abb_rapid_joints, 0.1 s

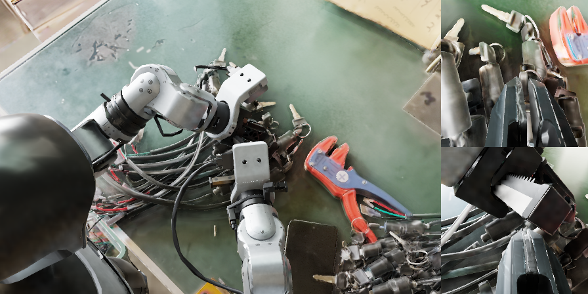R joints -36 -34 32 -19 44 37 2, 320 17 44, 58 72 -37, 78 -62 1, 0. L joints -53 18 -4 7 -94 71 62, 369 18 40, 57 -41 -71, -18 -91 38, 6. Camera 49 -199 758, 32 31 -90, 70 -72 0
T_ROB_R: MoveAbsJ [-36.0,-33.9,32.4,-19.2,44.0,37.1,1.9], vmax, fine, tool0;
T_ROB_R: g_MoveTo 0.0;
T_ROB_L: MoveAbsJ [-53.3,17.9,-4.5,6.8,-94.4,70.7,61.7], vmax, fine, tool0;
T_ROB_L: g_MoveTo 5.8;

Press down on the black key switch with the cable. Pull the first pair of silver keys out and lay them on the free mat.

T_ROB_R: MoveAbsJ [-35.7,-34.1,32.9,-19.0,44.4,38.2,1.7], vmax, fine, tool0;
T_ROB_L: MoveAbsJ [-53.8,18.2,-4.3,7.4,-94.3,70.9,61.3], vmax, fine, tool0;
T_ROB_L: g_MoveTo 0.0;
